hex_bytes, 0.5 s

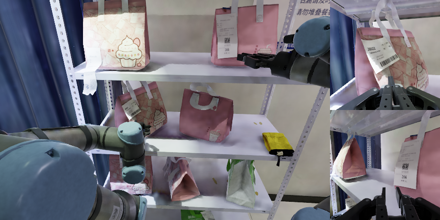R 274 151 689, -64 0 76, 76 1 64, 24. L -135 469 758, -11 0 99, 99 0 11, 0. Camera 966, 0 47 89, 100 0 0

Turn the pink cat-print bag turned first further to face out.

7407A971280D802800B5E80A70A8C48968037FFFFF
